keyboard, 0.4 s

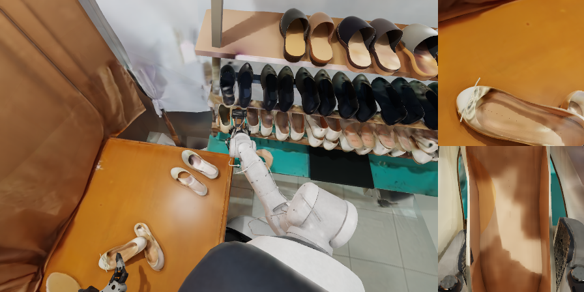R 108 841 492, 4 61 79, 100 0 -6, 61. L -398 743 -122, -72 24 65, 66 -2 75, 120. Camera 953, 0 91 42, 100 0 0

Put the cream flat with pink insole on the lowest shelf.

R> a1 f1 s1 z15
